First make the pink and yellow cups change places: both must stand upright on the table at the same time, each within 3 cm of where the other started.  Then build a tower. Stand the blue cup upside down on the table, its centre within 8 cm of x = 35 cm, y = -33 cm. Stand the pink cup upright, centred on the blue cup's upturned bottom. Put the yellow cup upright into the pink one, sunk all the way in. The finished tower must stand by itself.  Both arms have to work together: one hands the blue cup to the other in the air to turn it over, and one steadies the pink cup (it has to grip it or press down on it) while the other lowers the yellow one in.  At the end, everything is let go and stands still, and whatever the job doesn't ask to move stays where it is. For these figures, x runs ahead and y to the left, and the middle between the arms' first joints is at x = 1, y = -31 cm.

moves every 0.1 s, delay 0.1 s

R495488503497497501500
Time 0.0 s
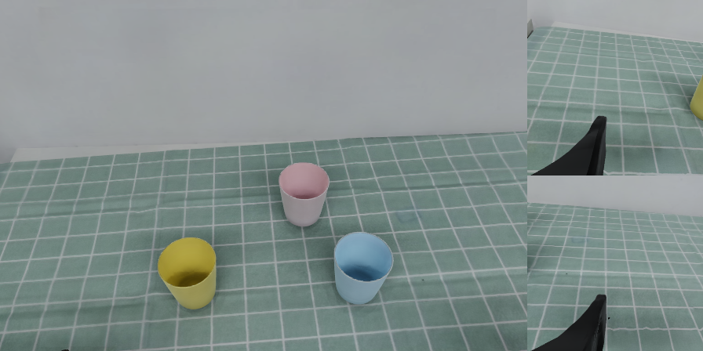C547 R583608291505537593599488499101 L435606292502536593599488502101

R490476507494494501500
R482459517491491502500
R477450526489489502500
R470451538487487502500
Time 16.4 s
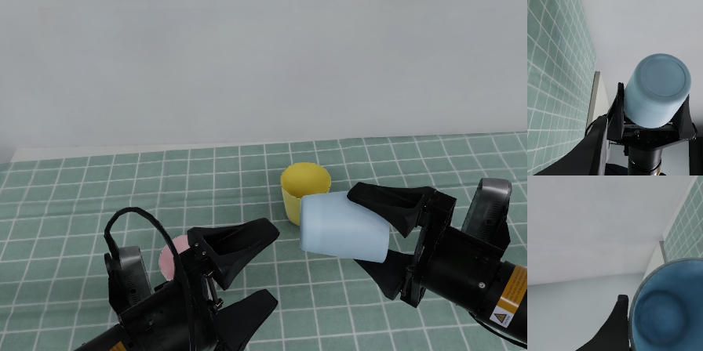C547 R519591321422508562502599489072 L497588307578508562502401510099

R502499498
R501498499
hold
hold
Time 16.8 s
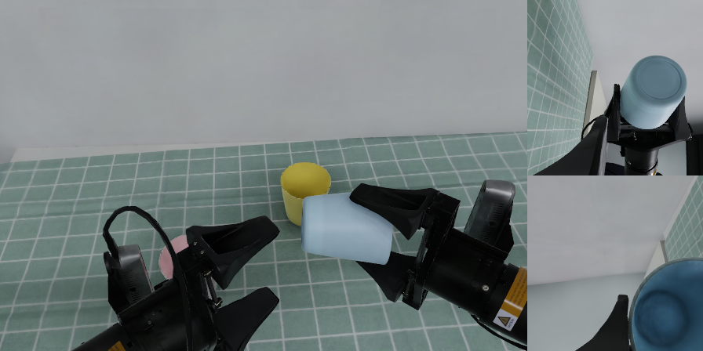C547 R519590320422508562501599489072 L497588307578507562501400510099

hold
hold
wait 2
L507500508500501500500
L513501516500503499500
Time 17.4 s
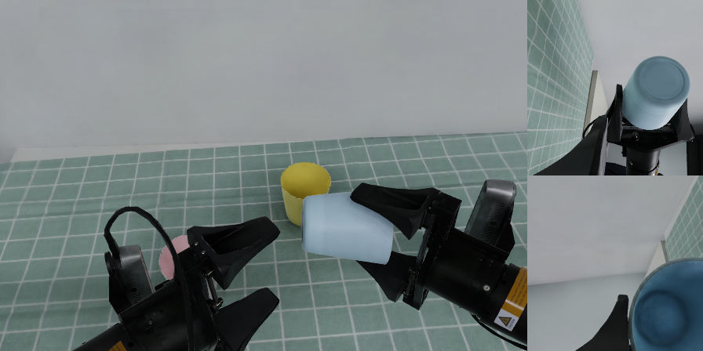C547 R519590320422508562501599489072 L498589308578508562502401511099

L523499524501504498500
L529495528502504497500
L531494526502502497500
L529495524
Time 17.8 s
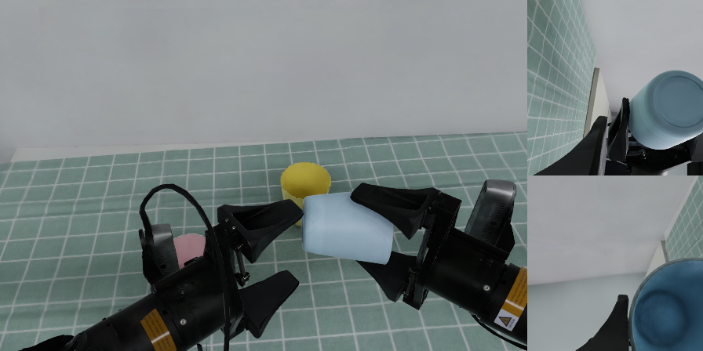C547 R519590320422508562501599489072 L505590316580508559501401511099

L523495516
L517495512
L510495507501500500477
L506496504501500500477
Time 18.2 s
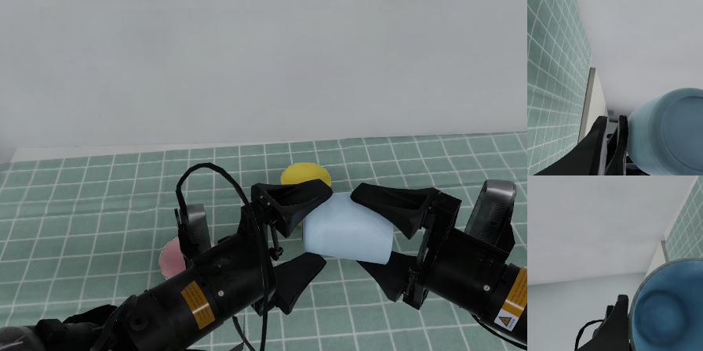C547 R519590320422508562501599489072 L511590320581506559500401511089

L503497502501500500460
L503498501501500500471
L503497501501500500485
L503497501501500500490
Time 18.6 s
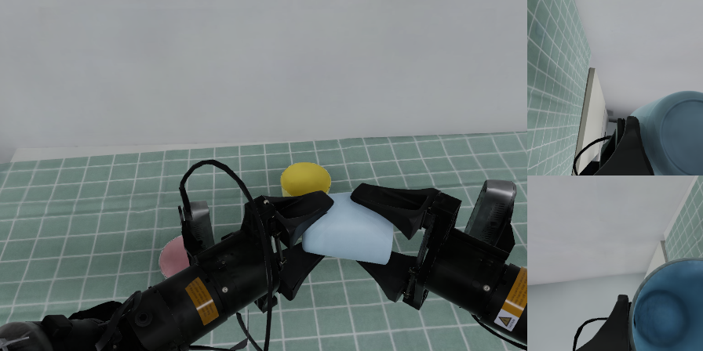C547 R519591320422508562501599489072 L511590320581506559500401511060

R500500500500500500529 L503497501501500500490
R499500500500499500529 L502498501501500500490
R510499494501500500520 L501498501
R522497488
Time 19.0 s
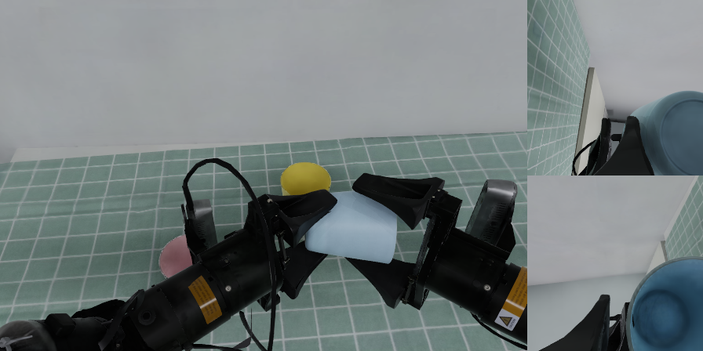C547 R520590320422508563501599489099 L512589321581506559500401510060

R535498478503501497500
R542500470505501494500
R535503484511505484500 L500503503502499504490
R525505501516507475500 L501505505504499508490
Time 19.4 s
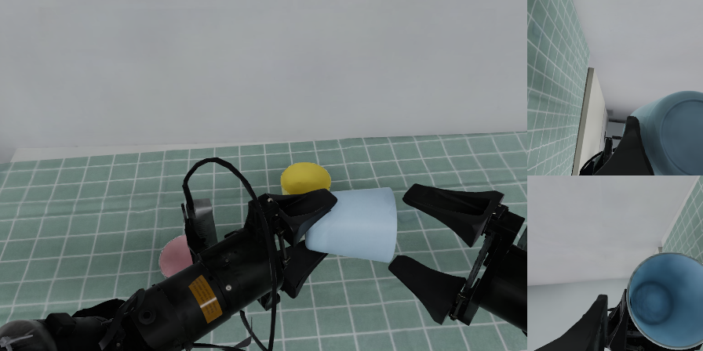C547 R533589313425508565507600495099 L512589321581506559500400510060

R519505518518510467500 L502511509509498517490
R518505525518512463500 L504516512512498524490
R517501527517511462500 L505521514515500531490
R516500525516509461500 L505524515516501535490
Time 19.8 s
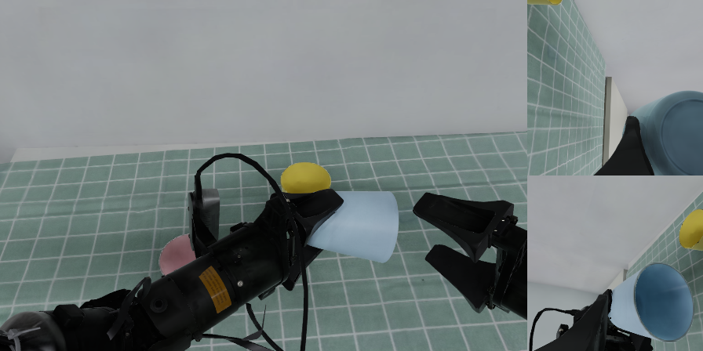C547 R538591318437521575544589512099 L514593324577517561523403497060

R514500518513506460500 L504525513516503537490
R512500513510503460500 L503525511516505537490
R508501504506499460500 L502525509515508537490
R505502498504496461500 L502525506514510537490
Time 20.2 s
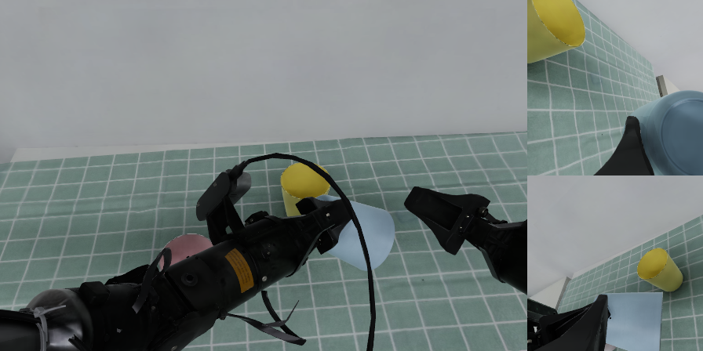C547 R542591323453536580578559520099 L515601329570536562559422478060

R500503489501491463500 L502524503512512537490
R497504483498487464500 L502523500511514537490
R494504477496484468500 L502522497510516536490
R493503479496485477500 L500515497506512524490
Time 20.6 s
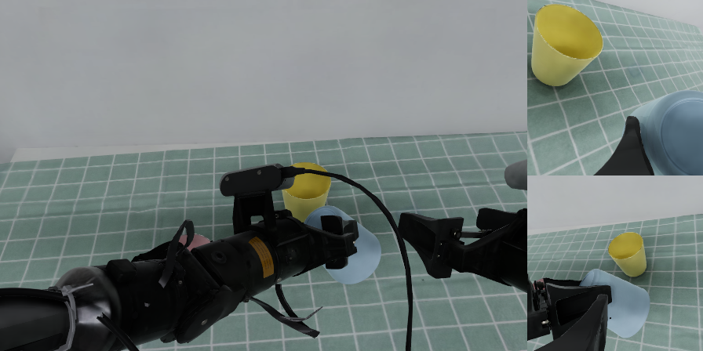C547 R543592318462554575592523530099 L516608329561554558579456458060

R489503473495481479500 L500515495505513523490
R486502469495479480500 L501514493505516525490
R486501465495477480500 L502516489506522530490
R488500470495480485500 L501522488505523529490
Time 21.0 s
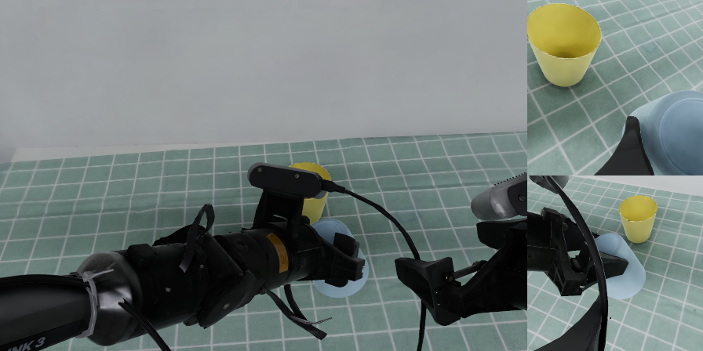C547 R539594309460567563587505549099 L517613327554567551579482442060

R490499475496484489500 L500527487504522525490
R493498485497490495500 L500533490501514516490
R495498492499495498500 L499536494500507508490
R496497497 L499528498500502503490
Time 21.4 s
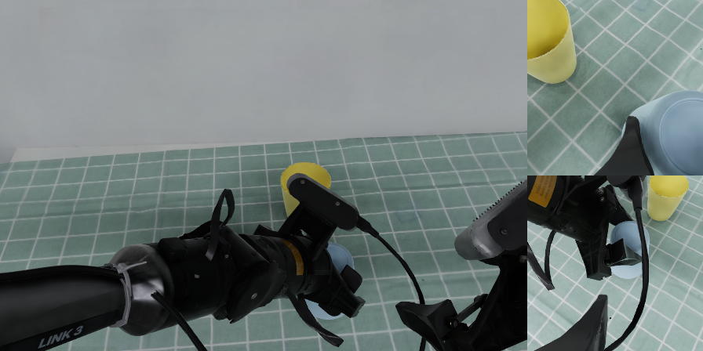C547 R538594303459572555580499560099 L517623324547577543569499427060

R497497499 L499520499
R497497499 L499510499
R497497499 L499505499
R497498499 L498504498
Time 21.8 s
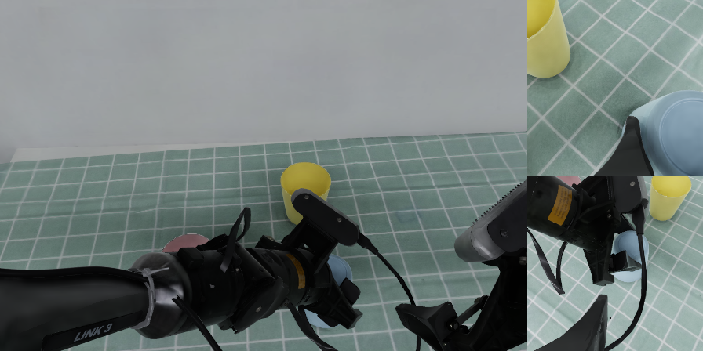C547 R537593303459572555580499561099 L517627324547577544568500426060

R498499499 L497504497
L497504497
L498504497
L498504497
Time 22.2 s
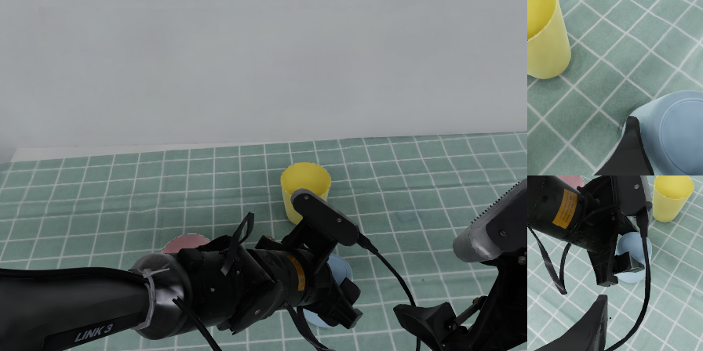C547 R537593303458572555579500561099 L517627324548576544568500427060

L497504497
L498504497
L498504498
L498504498
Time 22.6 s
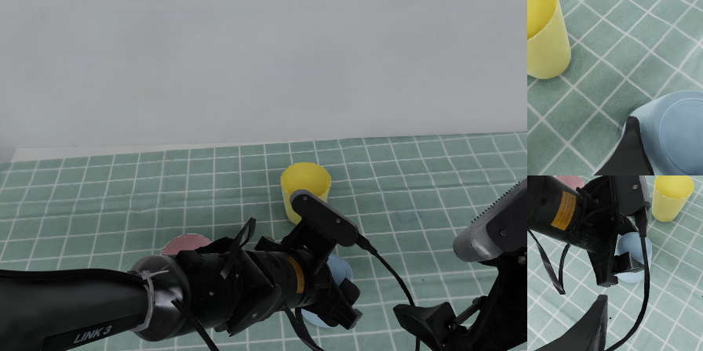C547 R537593303458572555579500561099 L517627324548576544568500427060

L498503498
L498503498
L498503498
L498503498
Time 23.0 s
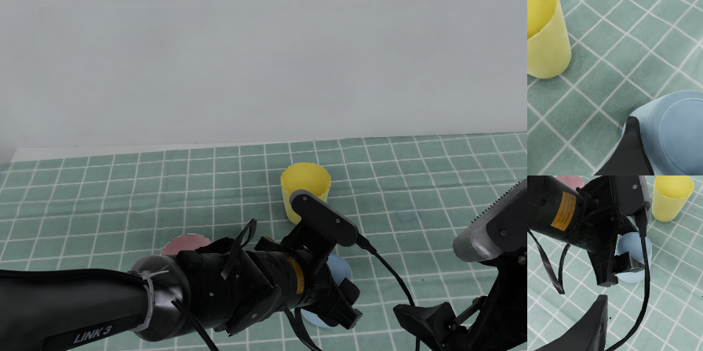C547 R537593303458572555579500561099 L517627324548576544568500427060

L498503498
L498503498
L498503499
L499502499
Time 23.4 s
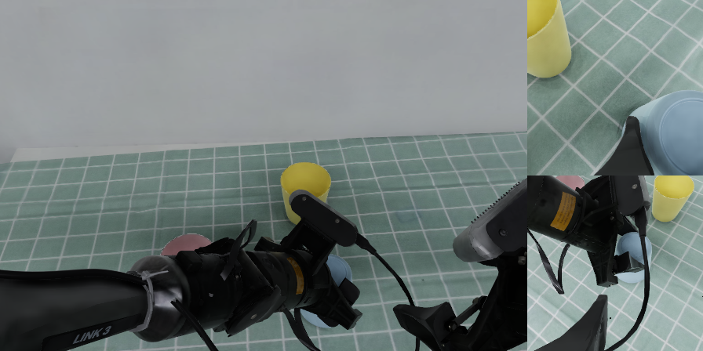C547 R537593303458572555579500561099 L517627324548576544569499427060

L499502499
L499502499
L499502499
hold
L500501499500501500532
L500501499500501500532
L497489498500500499522
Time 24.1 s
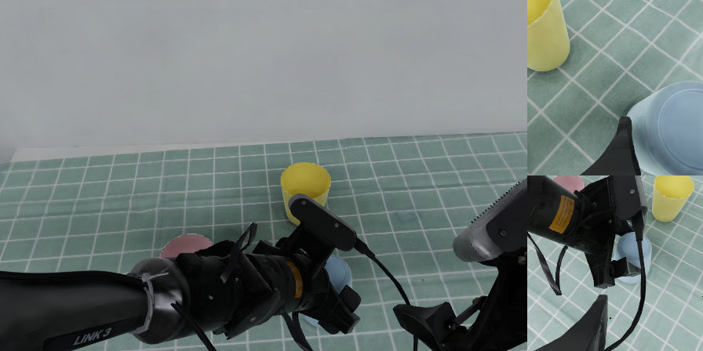C547 R537593303458572555579500561099 L515630321545579541567501426087

L499469501503499496500
R494498513 L489454497504498494500
R487497525500501500500 L480446493504497494500
R477498546500503500500 L460452498507492491509
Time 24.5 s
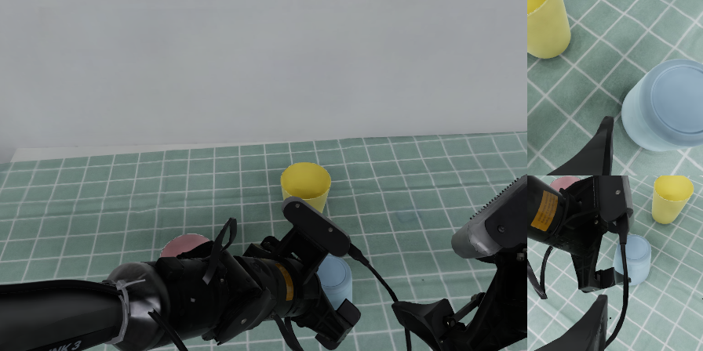C547 R535592305458572555579499561099 L511622318545579542567501425091

R470501562500505501500 L444462505510487489509
R468508572501505501500 L432473508513483487505
R468514576502506502500 L431476508516481485500
R472523576501506502500 L432477503519481485500
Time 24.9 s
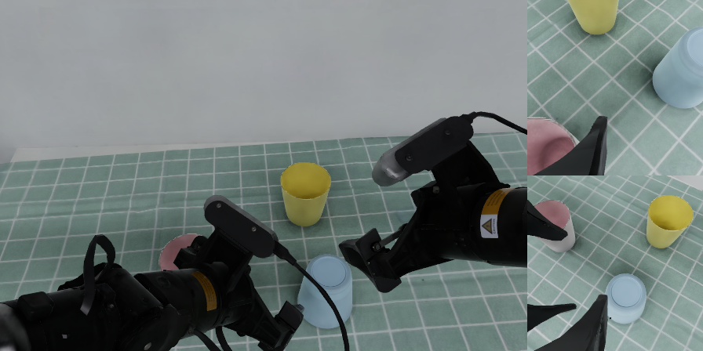C547 R524596327462574555582499558099 L489617316544572554577501436099

R475529575501506502500 L433477499520480485500
R479536568501505501500 L442482500520482487500
R481539562502504501500 L452487503519483488500
R485535546502503501500 L475492515515489491500
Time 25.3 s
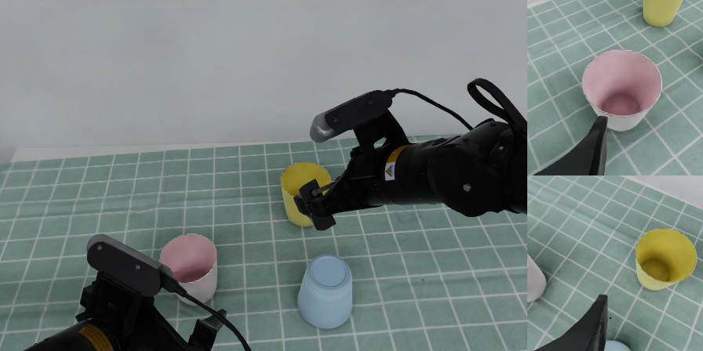C547 R515610351465574557585499553099 L467618313537558573588501453099

R489529534502502502500 L492495525512493493500
R495516520 L501492524509496494500
R499505512 L502489517508497495500
R502498507 L501486513507498496500
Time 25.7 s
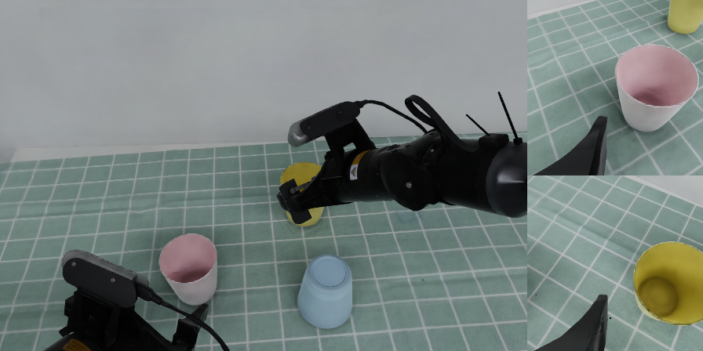C547 R513617356465574557585499553099 L467619317536553576590501456099

R502496506 L500486511506498496500
R502497505 L500487510505498497500
R503498505 L500487509505498497500
R503498504 L500488508504498497500
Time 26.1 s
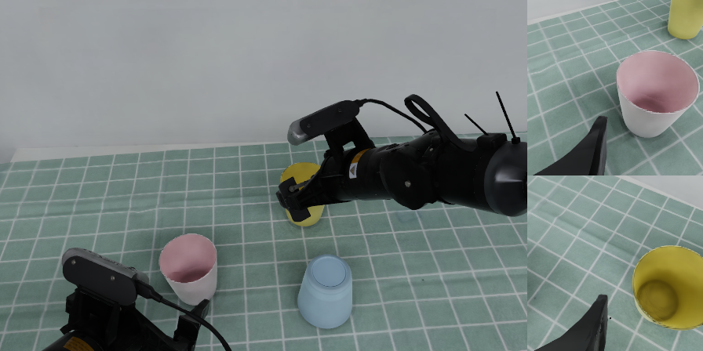C547 R513616357465573558585499553099 L467619317537552577590501457099

R502499502 L500490507503499498500
L500492506502499498500
L501494503
L501496501
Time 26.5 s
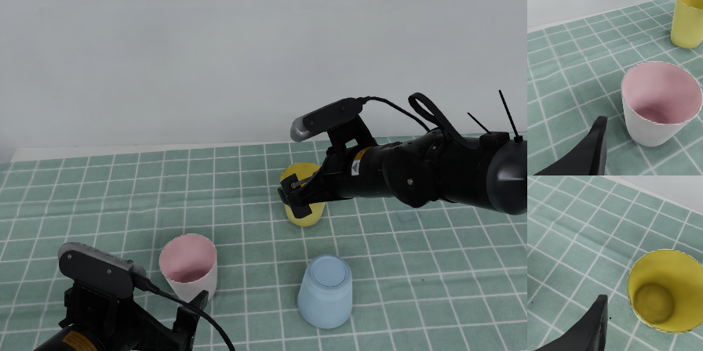C547 R513616357464573559585500552099 L466617319536550579591500458099

L501498500
hold
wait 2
L503506507
L506513513
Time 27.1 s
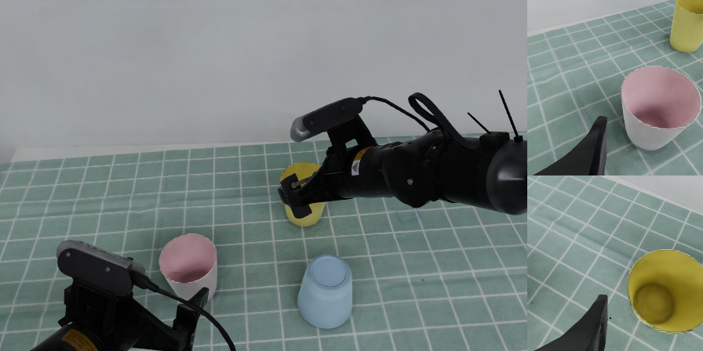C547 R513616357464573559585500552099 L467616320537549579591500458099

R497506506 L508519520
R495512512 L509522523
R493516517 L510523524
R493517518500501500500 L510523524
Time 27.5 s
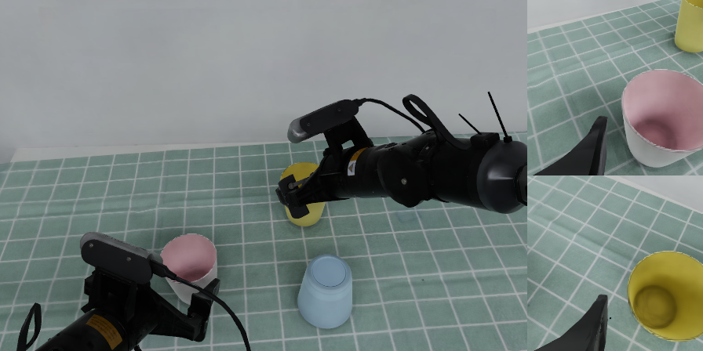C547 R512620360465573558585500552099 L470622327537549579591500458099

R494513515 L507519518
R495510511 L505515512
R497505507500501500490 L502510506500499501485
R498501505501500500490 L500507502500499501485
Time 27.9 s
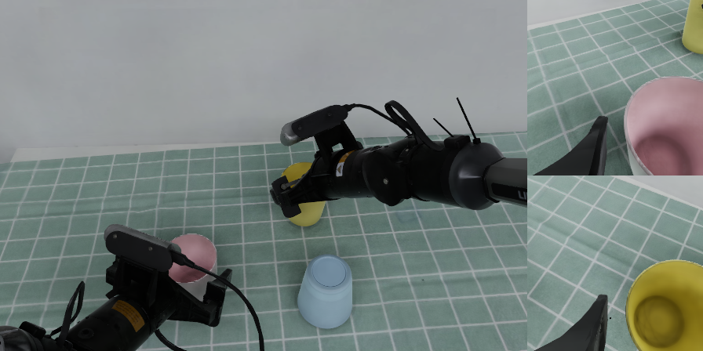C547 R511624363465574558586500551095 L472627332537548579591500458093

R499499503501500500468 L499505501500499501465
R499499502501500500473 L500504500499500501472
R499499502500500500486 L500504499499500501485
R500499502500500500489 L500505499499500501486
